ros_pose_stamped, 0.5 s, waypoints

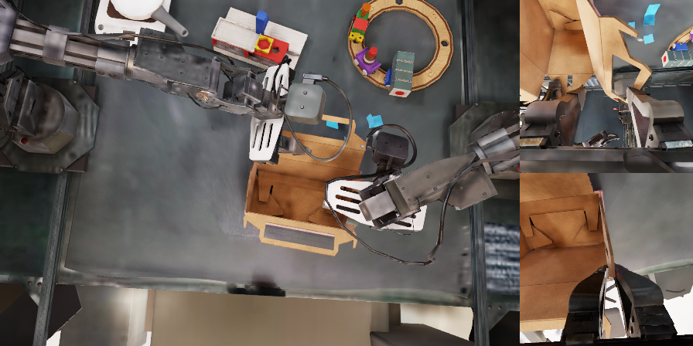R -166 -155 157, 1 1 -100, -22 -98 -1, 2. L -44 -56 217, -10 -71 -69, 99 -15 0, 49. Camera -259 20 928, 20 0 -98, 6 -100 1
right_pose: {position: {x: -0.1661, y: -0.1547, z: 0.1572}, orientation: {x: -0.994, y: 0.110, z: -0.003, w: 0.006}}
right_gripper: {position: 0.0015}
left_pose: {position: {x: -0.0440, y: -0.0559, z: 0.2166}, orientation: {x: 0.697, y: 0.600, z: -0.295, w: 0.257}}
left_gripper: {position: 0.0490}

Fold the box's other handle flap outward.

right_pose: {position: {x: -0.1662, y: -0.1546, z: 0.1573}, orientation: {x: -0.994, y: 0.110, z: -0.003, w: 0.006}}
right_gripper: {position: 0.0000}
left_pose: {position: {x: -0.0441, y: -0.0561, z: 0.2139}, orientation: {x: 0.697, y: 0.603, z: -0.293, w: 0.255}}
left_gripper: {position: 0.0498}
